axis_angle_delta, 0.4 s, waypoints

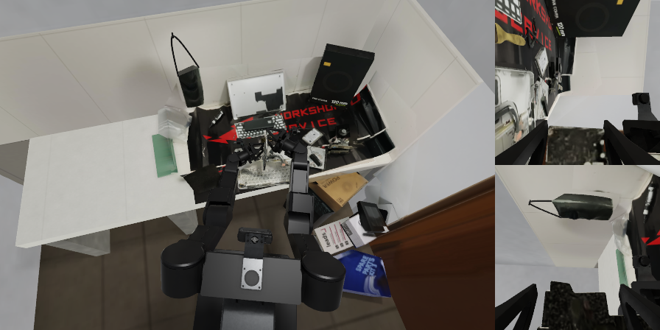R 622 -39 260, 50 86 2, 3 0 -100, 76. L 627 -19 127, 55 -84 0, -2 0 100, 52. Camera -40 12 1292, 43 3 -90, 8 -100 1

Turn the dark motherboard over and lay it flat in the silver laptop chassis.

right position: 0.0 0.1 0.0; rotation: -0.74 -0.66 0.12 0.3; gripper: 4.0
left position: -0.2 0.0 -0.4; rotation: 0.00 0.97 0.23 0.4; gripper: 4.0
